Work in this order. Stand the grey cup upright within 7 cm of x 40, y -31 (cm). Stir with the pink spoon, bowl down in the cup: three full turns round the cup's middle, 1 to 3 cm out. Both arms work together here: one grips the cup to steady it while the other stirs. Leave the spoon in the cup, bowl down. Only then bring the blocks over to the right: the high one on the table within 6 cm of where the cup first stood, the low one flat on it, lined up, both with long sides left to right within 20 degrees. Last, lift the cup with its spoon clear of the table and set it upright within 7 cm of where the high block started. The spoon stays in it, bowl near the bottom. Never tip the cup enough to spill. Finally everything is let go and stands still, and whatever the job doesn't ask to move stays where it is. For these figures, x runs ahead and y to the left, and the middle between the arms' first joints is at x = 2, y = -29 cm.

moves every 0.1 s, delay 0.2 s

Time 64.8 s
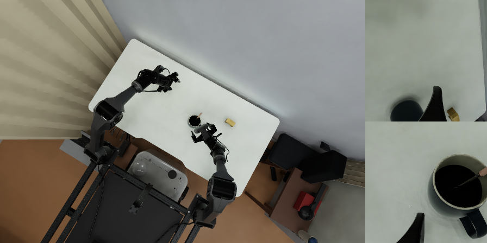C585 R526771267468576557587500549099 L489752327549586511570453553059

R497498501
R498499500
hold
hold
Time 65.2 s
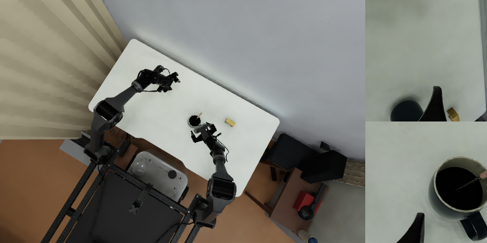C585 R525770268468576557587500549099 L489752327549586511570453553059

hold
R497506504500503500500
R494511508500505501500
R491520514499508501500
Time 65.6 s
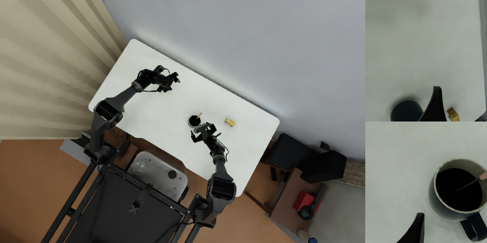C585 R524770268468575558588500548099 L489752327549586511570453553059

R491527518498509500500
R495523515498507499500
R498521513499505498500
R498520512499503498500
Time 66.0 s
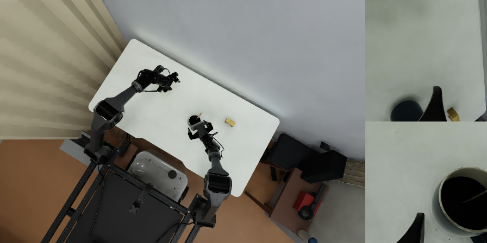C585 R520776273471575560591501542099 L489752327549586511570453553059

R500519512499503499500
R501515509
R501513507
R500512506
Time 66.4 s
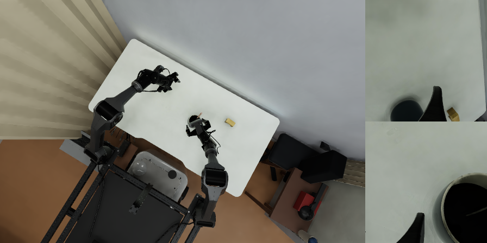C585 R519780277473574561592501539099 L489752327549586511570453553059

R500513506
R500512505
R501512505
R501512505
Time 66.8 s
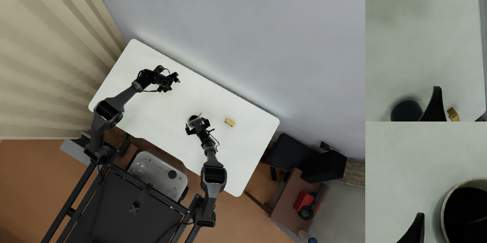C585 R518782278473574561592501539099 L489752327549586511570453553059

R501511505
R502509503
R503507501
R503506500
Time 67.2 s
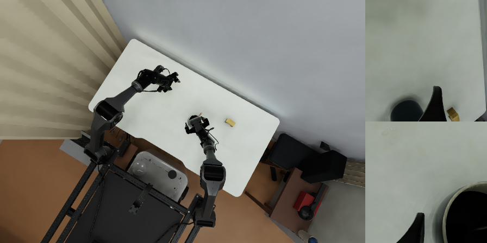C585 R517784280473574561592501539099 L489752327549586511570453553059

R503506500
R503506500
R503506500
R502505500
R502503500
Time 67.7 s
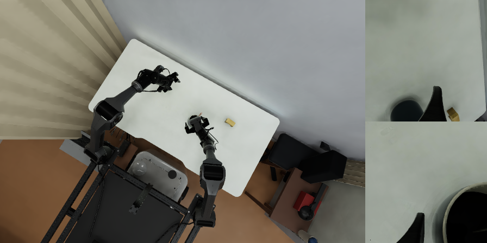C585 R518785280474575561592501539099 L489752327549586511570453553059

hold
hold
hold
R500500500500500500473
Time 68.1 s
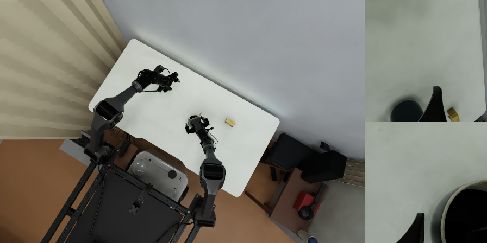C585 R518786280474575560592501539099 L489752327549586511570453553059

R500500500500500500473
R499500500500500500485
R500500500500500500485
R500500500500500500485
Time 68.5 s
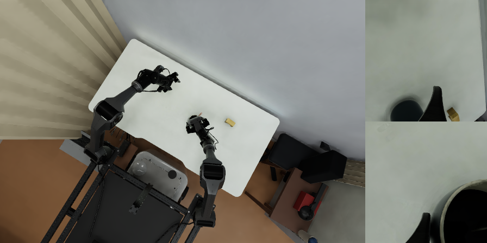C585 R518786280474575560592501539088 L489752327549586511570453553059

R500492500
R499485499
R495473500
R490461501501498500490
R475461507503495501490
R461464514505493502490
R465471514506494503490
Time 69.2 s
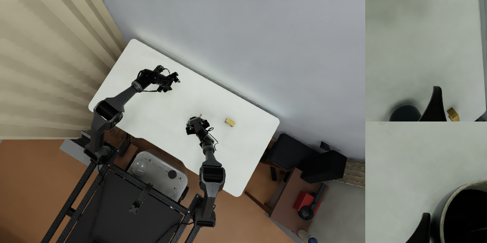C585 R517782277476579556592501539088 L489752327549586511570453553059

R463474516506494503490
R460475518506493502490
R469476518506495502490
R465478517506494502490
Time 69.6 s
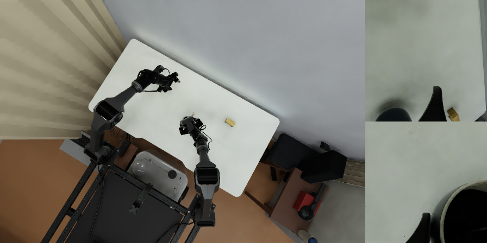C585 R505781278472579554589501545088 L489752327549586511570453553059

R459481515505493503490
R467482514505495503490
R465481515505495502490
R460480515505494502490
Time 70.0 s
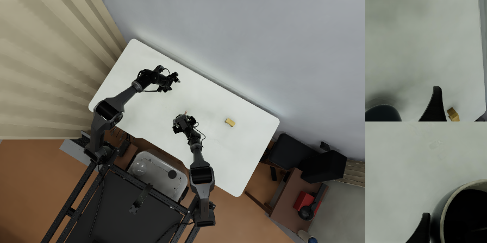C585 R493780280467579552586501551088 L489752327549586511570453553059

R467480515504495502490
R465479515504494503490
R459480514504493503490
R467480514505495502490
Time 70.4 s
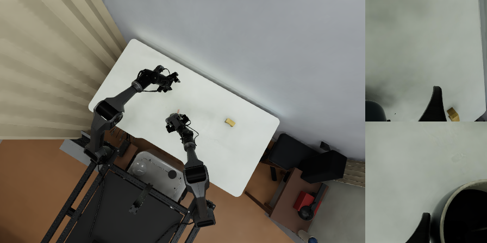C585 R483780282465579551583501556088 L489752327549586511570453553059

R466482514505495502490
R465484514505495502490
R469484514504496502490
R478489513504497502490
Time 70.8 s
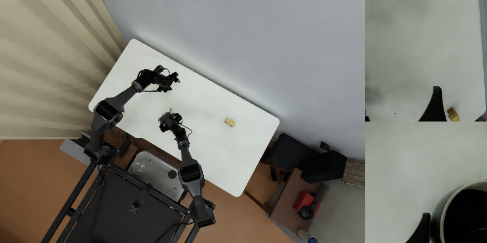C585 R473781283461578549579502561088 L489752327549586511570453553059

R486493513504499502490
R490495513505499502490
R493490513505500502490
R494487513505500502490
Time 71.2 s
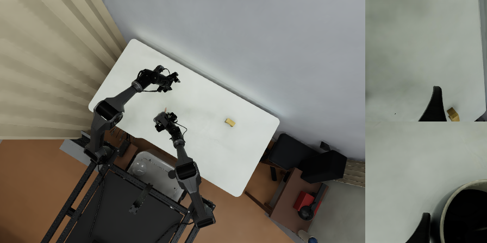C585 R468786283460579547577502563088 L489752327549586511570453553059

R495489512504500502490
R496492510504500502490
R496494509504500501490
R497496507503500501490
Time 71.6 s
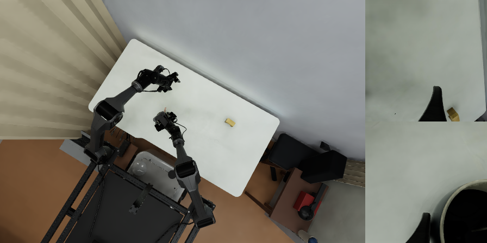C585 R467786285459577548577501564088 L489752327549586511570453553059

R498499506
R498501505
R498500503
R499500502
